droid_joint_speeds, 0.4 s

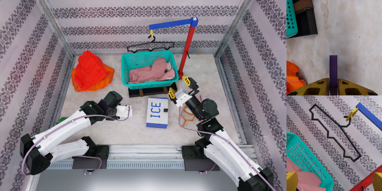R joints 26 35 21 23 -7 -46, 257 -156 317, 83 54 14, 29 -63 72, 75. L joints -47 59 48 -49 -12 52, 201 145 163, 49 -20 -85, -87 2 -50, 7. Camera -164 -4 945, 50 2 -87, 0 -100 -2

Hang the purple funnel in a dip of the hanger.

[0.00, 0.00, 0.00, 0.00, 0.00, 0.00, 0.19, -0.04, 0.02, 0.20, 0.20, -0.20, -0.48, 1.00]
